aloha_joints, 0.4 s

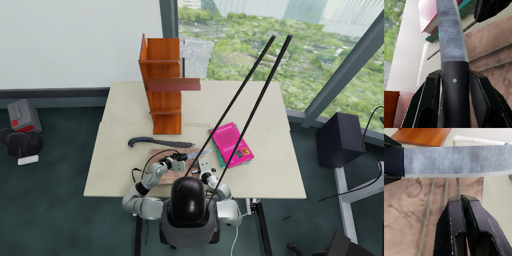R joints -12 -17 15 -54 42 66 -34, 268 -41 91, 86 31 -41, 33 -94 -1, 2. L joints -25 42 -24 -41 16 27 -44, 283 35 108, 57 -69 -44, -69 -11 -72, 27. Camera -176 2 1170, 51 0 -86, 3 -100 2
[-0.439, 0.725, -0.414, -0.715, 0.275, 0.476, -0.776, 0.33, -0.206, -0.297, 0.258, -0.934, 0.734, 1.151, -0.586, 0.03]

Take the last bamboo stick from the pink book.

[-0.457, 0.707, -0.444, -0.705, 0.291, 0.482, -0.769, 0.00, -0.217, -0.280, 0.395, -0.934, 0.738, 1.104, -0.738, 0.00]
